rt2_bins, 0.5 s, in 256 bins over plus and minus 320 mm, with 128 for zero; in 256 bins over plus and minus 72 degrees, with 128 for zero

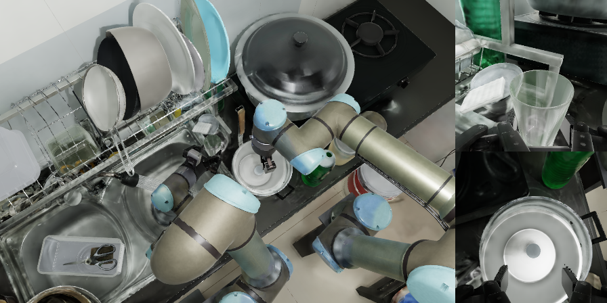R 326 -75 220, 0 -3 -100, -95 30 0, 67. L 490 10 71, 34 -79 -50, -91 -42 5, 55. Camera 75 230 1264, 29 -20 -93, -57 -82 0

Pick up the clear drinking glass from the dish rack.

0 128 128 128 128 128 128 62 118 137 135 125 133 121 214
